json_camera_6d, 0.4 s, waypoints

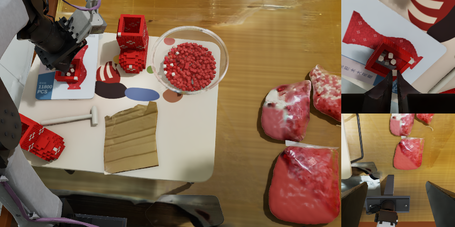R 305 -66 442, 8 -17 98, 100 6 -7, 87. L -249 -112 773, 24 21 95, 55 78 -31, 6. Camera 737, -4 -31 -95
{"right": {"position": [0.305, -0.066, 0.442], "rotation": [0.042, -0.984, -0.176, 0.996, 0.056, -0.072], "gripper": 0.087}, "left": {"position": [-0.249, -0.112, 0.773], "rotation": [0.803, -0.592, -0.073, 0.546, 0.779, -0.309], "gripper": 0.006}}

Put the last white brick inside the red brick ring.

{"right": {"position": [0.305, -0.066, 0.442], "rotation": [0.042, -0.983, -0.177, 0.996, 0.055, -0.072], "gripper": 0.087}, "left": {"position": [-0.253, -0.123, 0.778], "rotation": [0.804, -0.585, -0.110, 0.536, 0.792, -0.292], "gripper": 0.001}}
